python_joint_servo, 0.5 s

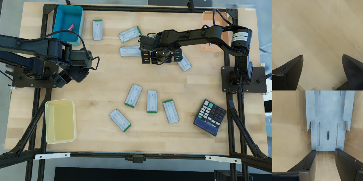R joints -12 119 76 -46 0 71, 84 -99 15, 1 0 -100, 10 -100 0, 23. L joints 1 67 45 -63 4 44, -13 276 114, -7 -7 -100, -72 69 0, 52. Camera -246 18 1004, 18 0 -98, 2 -100 1
right.servo_j([-0.207, 2.085, 1.331, -0.806, 0.008, 1.239])
right.gripper.move(0.023)
left.servo_j([0.014, 1.169, 0.778, -1.103, 0.066, 0.762])
left.gripper.move(0.052)

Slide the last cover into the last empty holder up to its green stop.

right.servo_j([-0.279, 2.122, 1.388, -0.829, 0.007, 1.162])
right.gripper.move(0.022)
